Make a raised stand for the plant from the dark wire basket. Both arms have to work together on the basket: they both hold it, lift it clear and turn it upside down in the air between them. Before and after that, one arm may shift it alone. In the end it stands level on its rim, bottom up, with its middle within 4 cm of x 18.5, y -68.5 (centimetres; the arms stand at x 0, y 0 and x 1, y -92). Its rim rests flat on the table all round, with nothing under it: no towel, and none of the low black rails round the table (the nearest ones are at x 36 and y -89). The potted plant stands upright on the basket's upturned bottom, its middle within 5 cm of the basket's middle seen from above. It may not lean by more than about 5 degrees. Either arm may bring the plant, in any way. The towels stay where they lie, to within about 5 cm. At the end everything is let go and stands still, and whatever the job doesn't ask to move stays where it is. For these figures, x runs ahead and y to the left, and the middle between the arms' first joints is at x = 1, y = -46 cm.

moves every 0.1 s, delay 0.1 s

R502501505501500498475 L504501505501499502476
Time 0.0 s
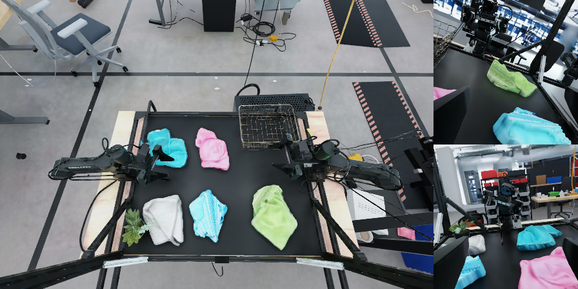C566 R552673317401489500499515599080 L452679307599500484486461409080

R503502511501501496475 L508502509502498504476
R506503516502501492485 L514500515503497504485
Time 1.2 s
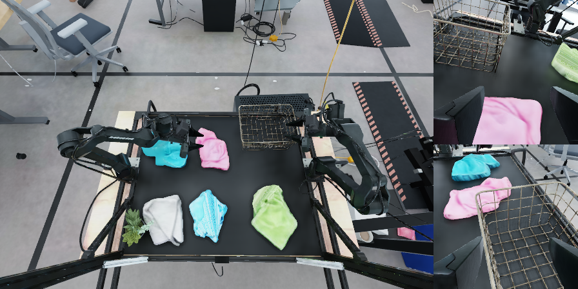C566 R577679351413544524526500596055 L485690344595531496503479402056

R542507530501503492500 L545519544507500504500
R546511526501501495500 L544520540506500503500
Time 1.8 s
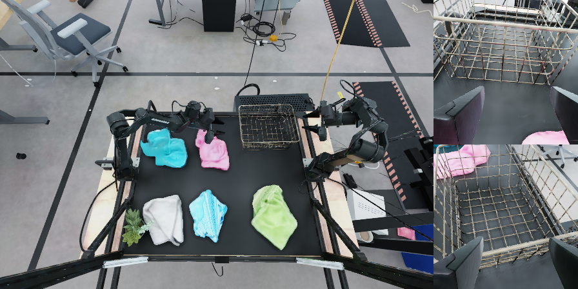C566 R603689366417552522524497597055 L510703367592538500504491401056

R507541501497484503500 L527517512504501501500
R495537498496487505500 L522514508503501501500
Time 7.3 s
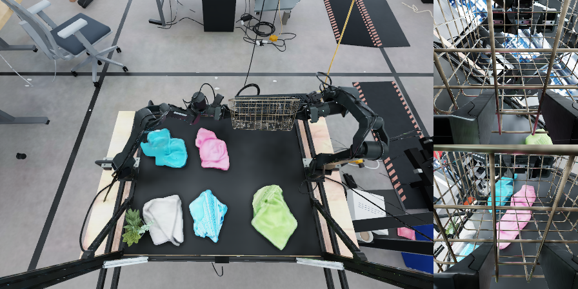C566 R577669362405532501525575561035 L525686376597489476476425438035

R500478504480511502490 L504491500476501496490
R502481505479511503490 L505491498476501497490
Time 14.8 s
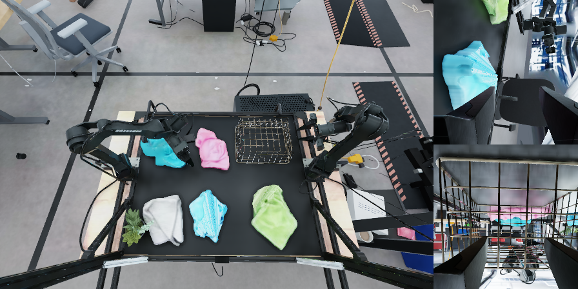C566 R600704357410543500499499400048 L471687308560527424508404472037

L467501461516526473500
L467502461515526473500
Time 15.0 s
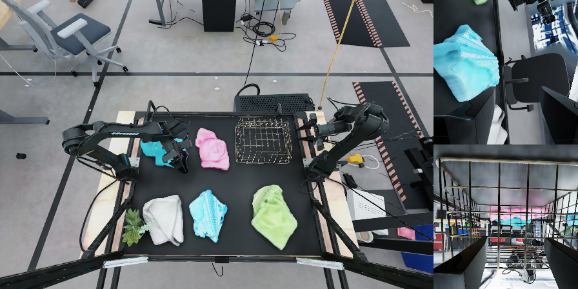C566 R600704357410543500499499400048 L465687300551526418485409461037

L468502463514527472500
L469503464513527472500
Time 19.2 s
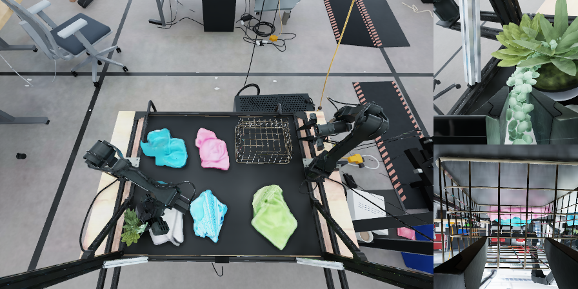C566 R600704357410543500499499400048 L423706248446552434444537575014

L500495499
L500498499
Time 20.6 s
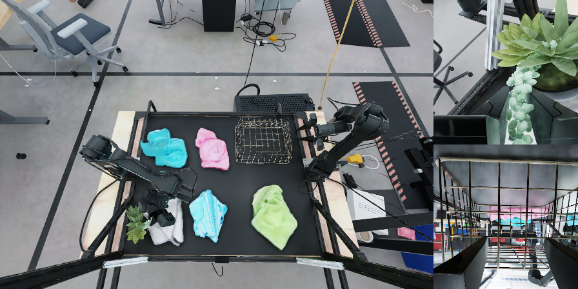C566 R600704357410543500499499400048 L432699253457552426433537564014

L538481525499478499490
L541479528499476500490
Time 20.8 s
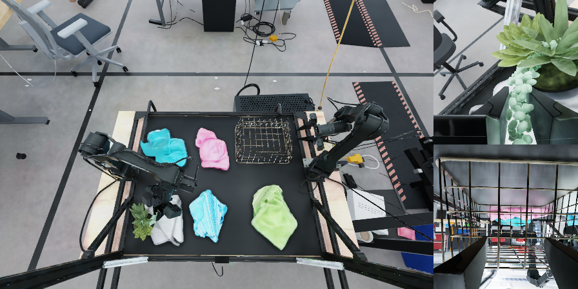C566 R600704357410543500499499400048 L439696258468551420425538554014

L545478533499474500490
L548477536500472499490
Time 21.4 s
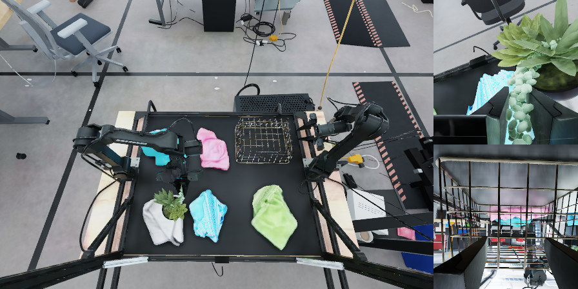C566 R600704357410543500499499400048 L467683280517551416408538505014

L548478544500474499490
L548478544500475499490
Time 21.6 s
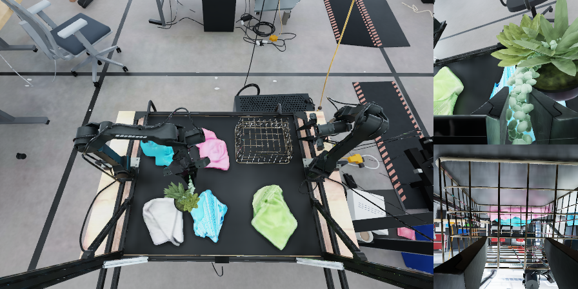C566 R600704357410543500499499400048 L477678289532551420409539488014

L548479545500475500490
L548480545500475500490
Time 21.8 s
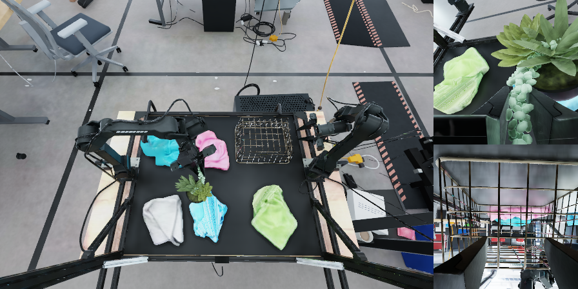C566 R600704357410543500499499400048 L487675298546551427412539472014

L548482546500474500490
L547483547500474500490
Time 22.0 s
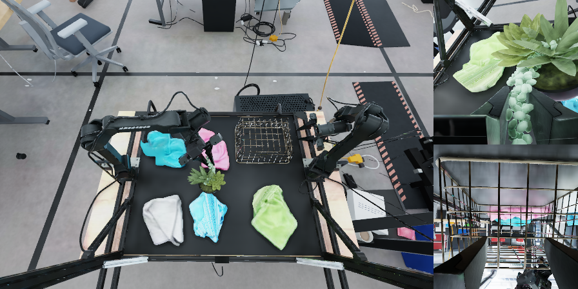C566 R600704357410543500499499400048 L497671307558552437418539457014

L547484548500473500490
L548485548499472499490
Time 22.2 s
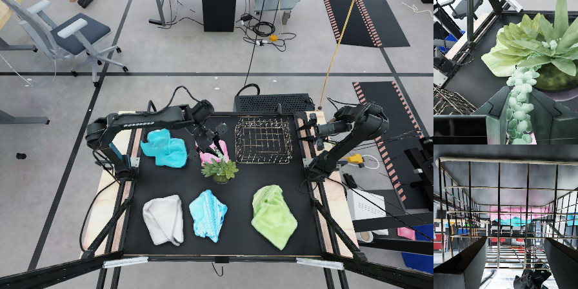C566 R600704357410543500499499400048 L506668317568552449427539443014

L547489548499471500490
L546490547499471500490
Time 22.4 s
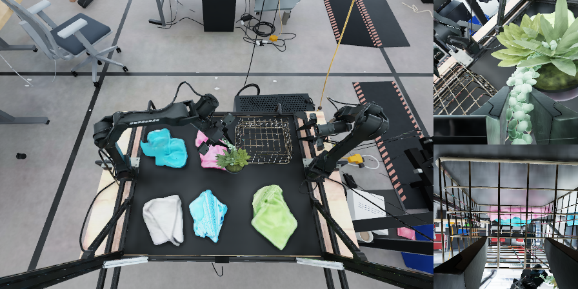C566 R600704357410543500499499400048 L516666327576553463440538430014

L543494545500472500490
L541496542501473499490
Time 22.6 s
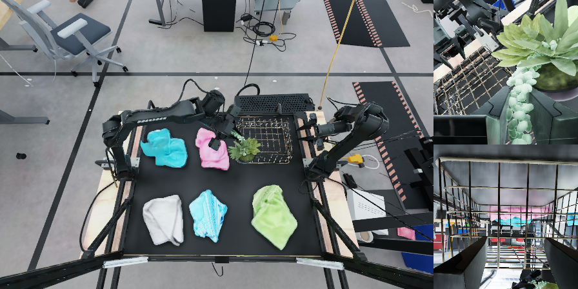C566 R600704357410543500499499400048 L525665336582553479454538420014

L536500538501475499490
L532502535501476498490
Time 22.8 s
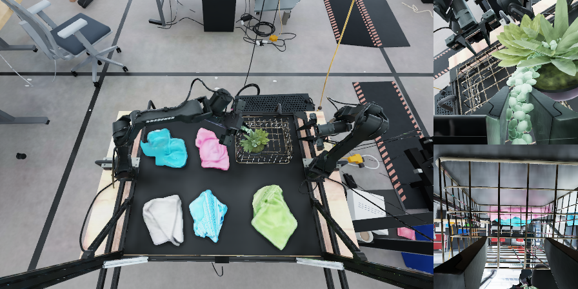C566 R600704357410543500499499400048 L533666344584554495470539413014

L527503530502479498490
L525505526502482498490
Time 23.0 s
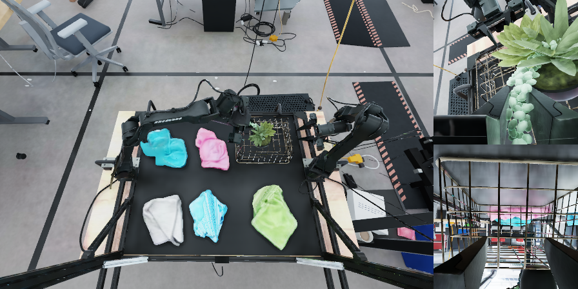C566 R600704357410543500499499400048 L539667351584553509484541410014

L521505521502485497490
L518504518501487497490
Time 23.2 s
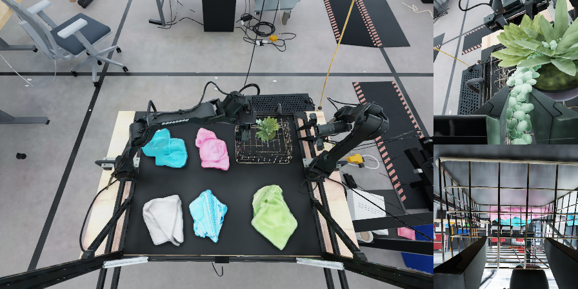C566 R600704357410543500499499400048 L544669356583552520495542410014

L514505515501489498490
L511503512501491498490
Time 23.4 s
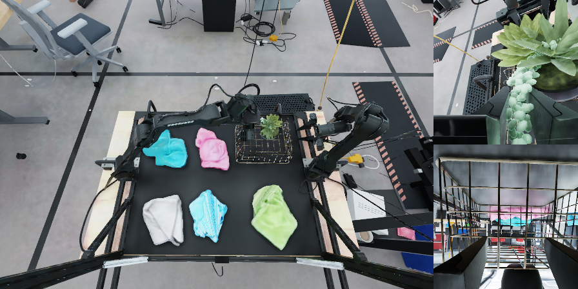C566 R600704357410543500499499400048 L547670360582551527503543410014

L506501507501495499490
L502500503
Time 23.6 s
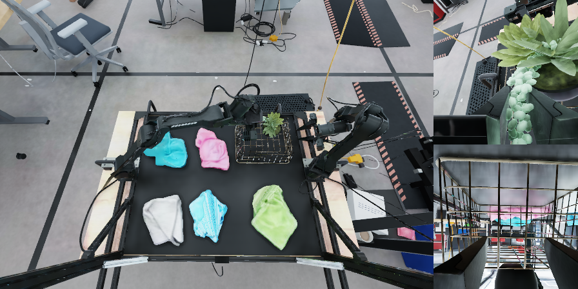C566 R600704357410543500499499400048 L549672362580550532508544411014

L500498501
L500498499
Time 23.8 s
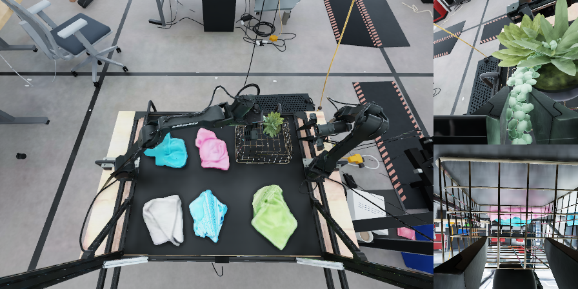C566 R600704357410543500499499400048 L549672362580551533508544411014

L500497500
L500497501
L500498500
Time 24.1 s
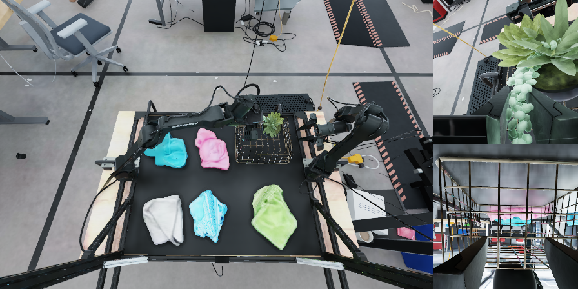C566 R600704357410543500499499400048 L549672362580550532508544411014

hold
hold
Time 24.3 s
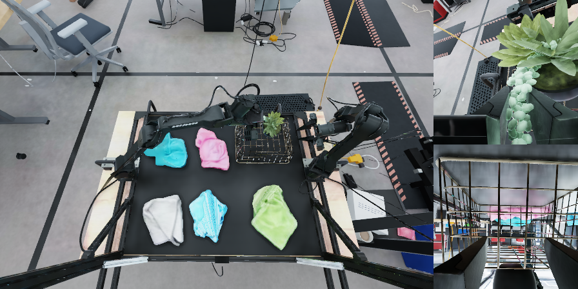C566 R600704357410543500499499400048 L549671362580550532508544411014

hold
hold
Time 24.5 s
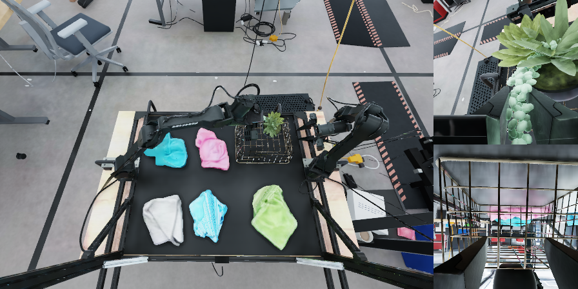C566 R600704357410543500499499400048 L549671362580550532508544411014

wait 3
L501503500
L501507500
L500510500
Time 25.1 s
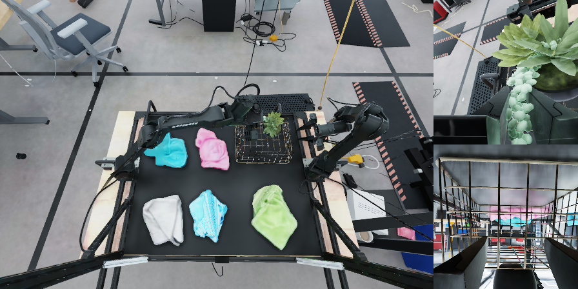C566 R600704357410543500499499400048 L549672362580550532509544411014

L499511501
L500509500
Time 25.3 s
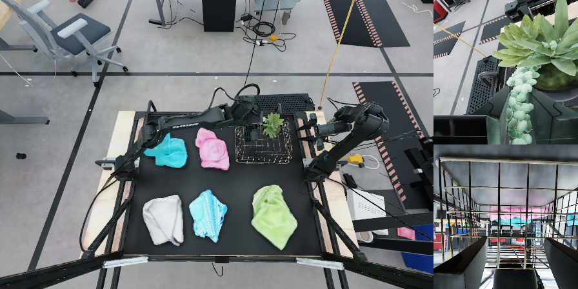C566 R600704357410543500499499400048 L549674362580550532508544411014

L500509500
L500507500
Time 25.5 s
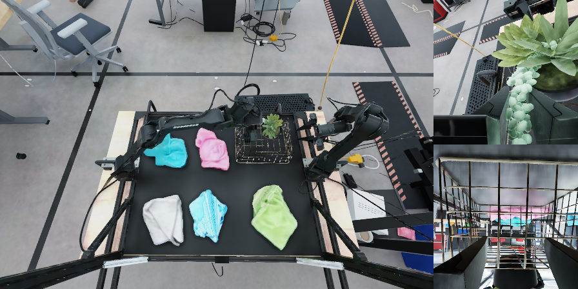C566 R600704357410543500499499400048 L549676362580550532508544411014

L500507500
L499505501
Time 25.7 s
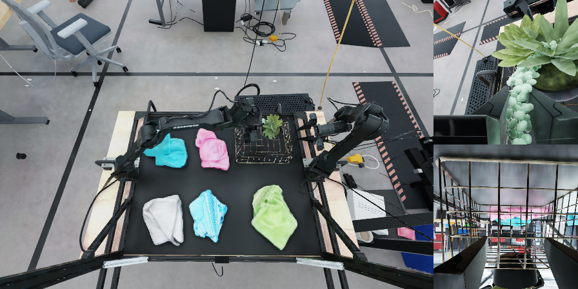C566 R600704357410543500499499400048 L549677362581549533509544411014

L500503500
L500504500
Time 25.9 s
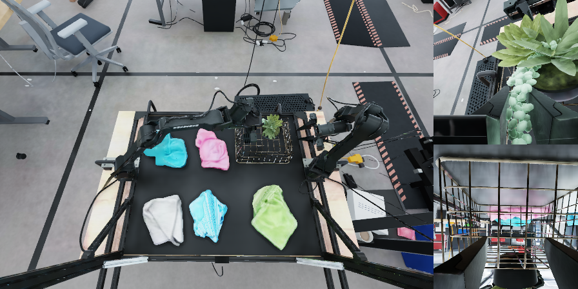C566 R600704357410543500499499400048 L549677362581549533509544411014

L500502500
L500503500
L500503500
L499504500
L499502500
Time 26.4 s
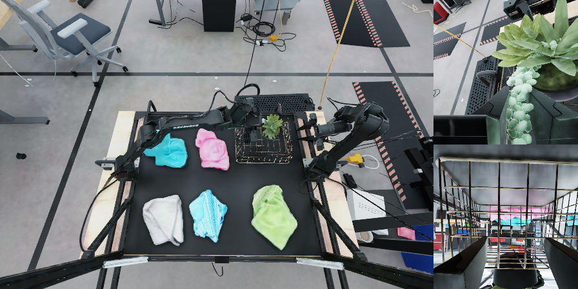C566 R600704357410543500499499400048 L549677362581549533509544411014

hold
hold
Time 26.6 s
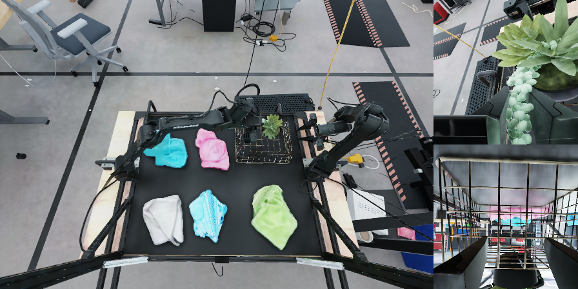C566 R600704357410543500499499400048 L549677362581549533509545411014

L500501500500500500523
L500500500500500500523
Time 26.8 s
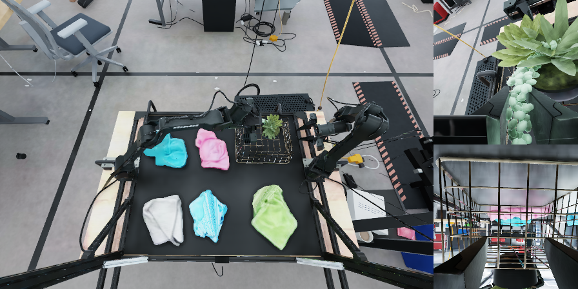C566 R600704357410543500499499400048 L549677362581549533509544411016

L500501499500500500518
hold
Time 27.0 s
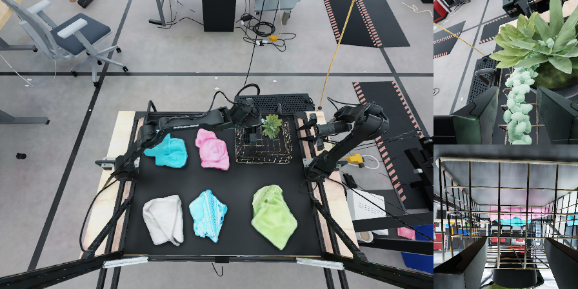C566 R600704357410543500499499400048 L549678362580550533509544411034

hold
hold
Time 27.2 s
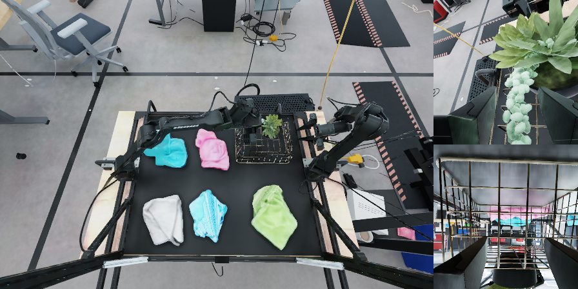C566 R600704357410543500499499400048 L549678362581550533509544411035

hold
L496495497
L491491494
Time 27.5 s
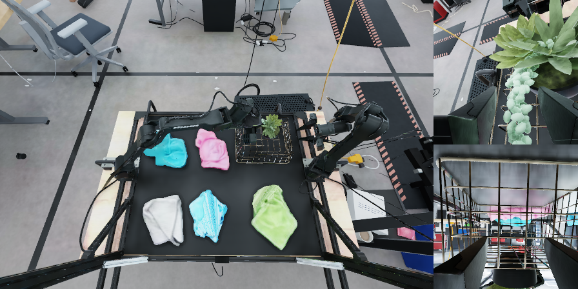C566 R600704357410543500499499400048 L549677362581549533509544411035

L486486490
L482483489
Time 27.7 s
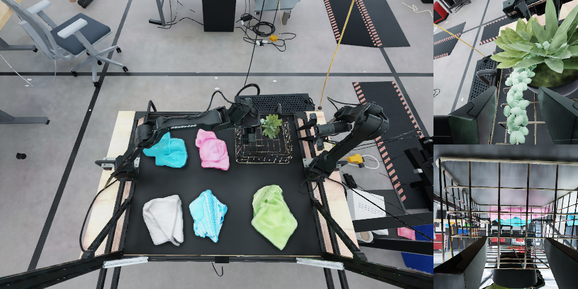C566 R600704357410543500499499400048 L547675360581549533509545411035

L480481487
L478480487
